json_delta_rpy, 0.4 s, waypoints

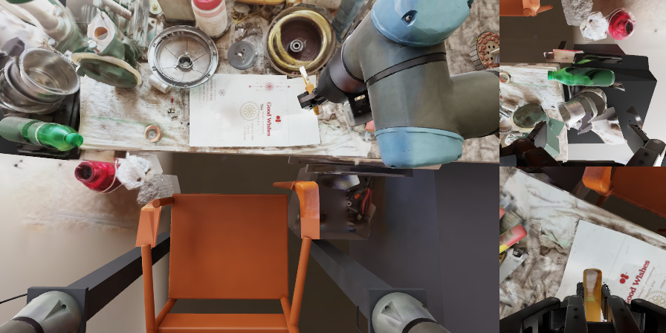R 571 -221 127, 8 3 -100, -37 93 0, 20. L 371 538 410, 46 1 -89, 1 100 2, 87. Camera 374 -61 625, 8 0 -100, 0 -100 0

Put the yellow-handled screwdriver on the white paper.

{"right": {"position": {"x": -14.3, "y": 95.4, "z": -31.0}, "rotation": {"roll": -2.1, "pitch": 4.5, "yaw": -21.9}, "grip": 0.00}}
